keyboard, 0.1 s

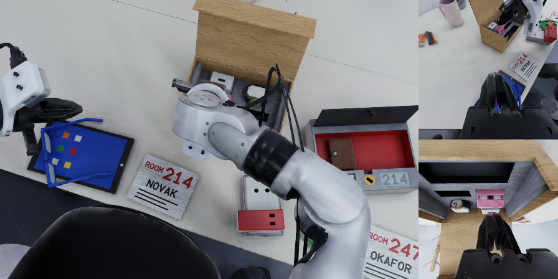R 14 584 275, 16 80 58, -96 -2 29, 0. L -203 537 225, 73 61 30, 37 1 -93, 0. Camera 669, 0 95 31, 100 0 0

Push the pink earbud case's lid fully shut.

R> d1 f2 s1
